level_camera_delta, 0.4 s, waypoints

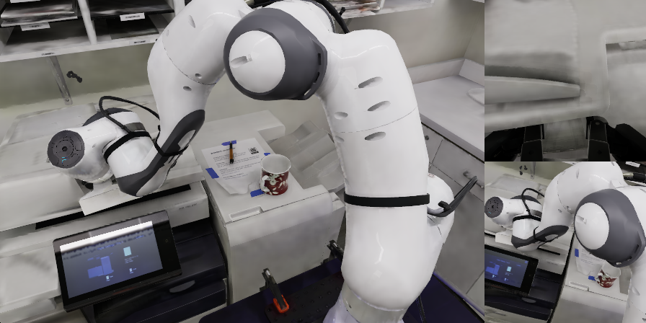R -347 605 697, -9 75 66, 94 -15 30, 41. Camera 710, 0 63 78, 100 0 0

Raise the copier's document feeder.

R482432536504501506499
